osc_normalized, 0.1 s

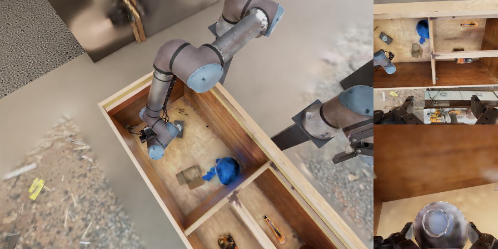R 623 -201 32, -11 -64 -76, -98 17 0, 87. L 375 368 810, 47 0 -89, 1 100 0, 88. Camera 624 210 1145, -18 -27 -94, -83 56 0

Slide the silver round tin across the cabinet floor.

[-0.002, 0.000, 0.002, 0.000, 0.000, 0.000, -0.09, 0.000, 0.000, 0.000, 0.000, 0.000, 0.000, -1.00]
